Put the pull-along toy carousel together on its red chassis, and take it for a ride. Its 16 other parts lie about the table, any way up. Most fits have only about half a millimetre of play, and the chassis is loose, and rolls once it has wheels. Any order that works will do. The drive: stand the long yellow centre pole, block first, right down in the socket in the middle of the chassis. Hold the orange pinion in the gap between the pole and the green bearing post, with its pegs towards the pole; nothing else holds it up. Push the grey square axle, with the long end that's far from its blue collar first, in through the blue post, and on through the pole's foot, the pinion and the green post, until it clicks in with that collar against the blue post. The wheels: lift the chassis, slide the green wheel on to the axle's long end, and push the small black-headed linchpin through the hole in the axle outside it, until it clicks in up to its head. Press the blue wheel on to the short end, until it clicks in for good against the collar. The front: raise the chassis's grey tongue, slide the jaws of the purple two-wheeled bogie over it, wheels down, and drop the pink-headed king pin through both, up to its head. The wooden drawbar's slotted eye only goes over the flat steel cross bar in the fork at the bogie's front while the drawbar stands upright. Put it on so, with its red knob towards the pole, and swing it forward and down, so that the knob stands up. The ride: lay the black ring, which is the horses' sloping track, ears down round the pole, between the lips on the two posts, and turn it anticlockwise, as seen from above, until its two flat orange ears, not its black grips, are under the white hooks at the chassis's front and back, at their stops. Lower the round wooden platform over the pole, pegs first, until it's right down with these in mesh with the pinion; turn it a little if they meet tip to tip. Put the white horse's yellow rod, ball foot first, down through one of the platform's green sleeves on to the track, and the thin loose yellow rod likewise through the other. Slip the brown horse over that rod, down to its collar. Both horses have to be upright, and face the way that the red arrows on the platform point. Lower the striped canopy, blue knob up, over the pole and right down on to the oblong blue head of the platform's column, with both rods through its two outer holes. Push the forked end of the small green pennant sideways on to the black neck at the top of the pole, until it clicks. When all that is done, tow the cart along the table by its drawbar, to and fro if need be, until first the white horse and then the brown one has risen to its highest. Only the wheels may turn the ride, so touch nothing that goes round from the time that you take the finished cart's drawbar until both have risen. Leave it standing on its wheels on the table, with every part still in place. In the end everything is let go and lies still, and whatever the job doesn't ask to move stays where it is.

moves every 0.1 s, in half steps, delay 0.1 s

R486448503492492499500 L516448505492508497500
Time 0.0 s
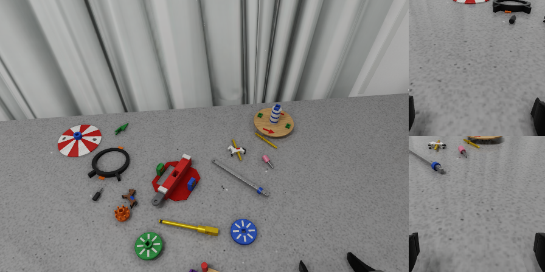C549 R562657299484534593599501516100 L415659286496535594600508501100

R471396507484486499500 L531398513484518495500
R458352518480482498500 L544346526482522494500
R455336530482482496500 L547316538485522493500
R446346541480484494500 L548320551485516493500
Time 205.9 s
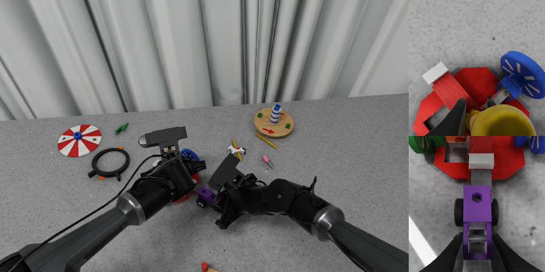C549 R507658334446577534555502583022 L480653355488577562597497522015

R499498508
R499498506
R499498506
R499498506
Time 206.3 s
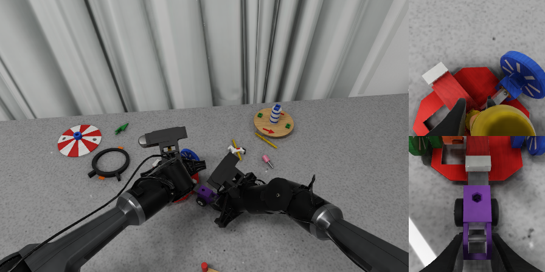C549 R507658335447577534556502583022 L480653355488577562597498522015

R502498504
hold
hold
hold
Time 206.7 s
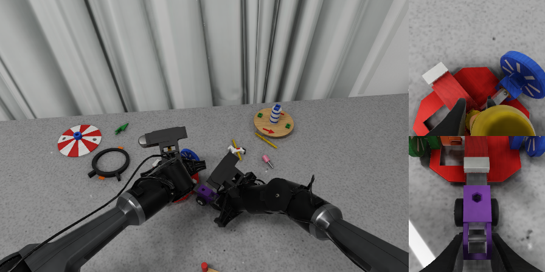C549 R506658335447577535556501583022 L480653355488577562597498522015

hold
R500500500500500500522 L500500500500500500514
R500500500500500500522 L500500500500500500512
R500500500500500500517 L500500500500500500508
L500506500
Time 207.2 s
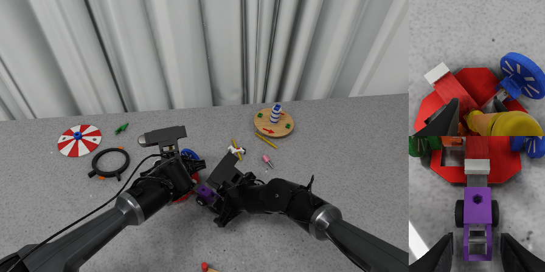C549 R506658335447577535556500583041 L480652355488577563597497522026

L500508500
L500508500
L500506500
R519474488 L506480478
R538446475 L510452457
R579416473497506492500 L508456463
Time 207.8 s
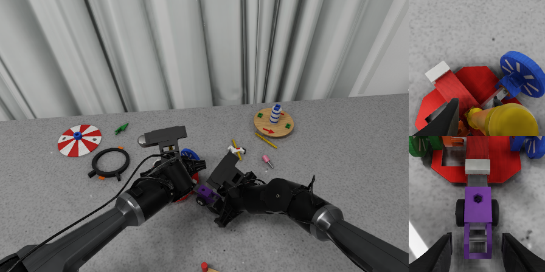C549 R508655334447577536556500583042 L481650352487577562597498522026

R609398476491514485500 L504468478
R622428527485532470492 L501486494
R624466576478548458492 L500494498
R606514618478556454500 L502494500
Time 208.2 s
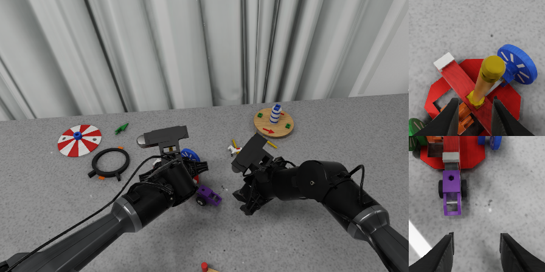C549 R525640338462584538565495576036 L481646350487577562597498522026

R590550639480556454500 L502494500
R568564631488550461500 L502494500
R556560616495544465500
R548538587501534472500
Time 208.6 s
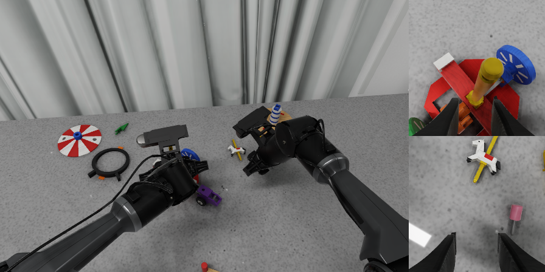C549 R535649357490593536581486558035 L481646350488577562597497523026

R542520564502526476500
R533502535503516484500
R523492514503508488500
R518486502505504492500
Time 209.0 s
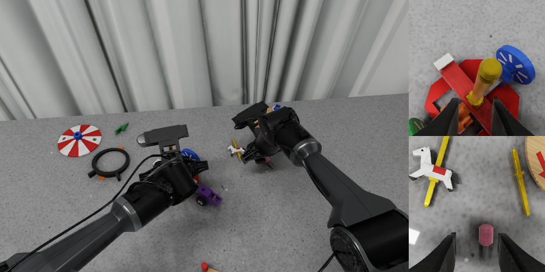C549 R539655368504593535586479547035 L481646350488577562598498522026

R516482499505502492500
R514484499503502494500
R514484499503502494500
R512484499503502494500
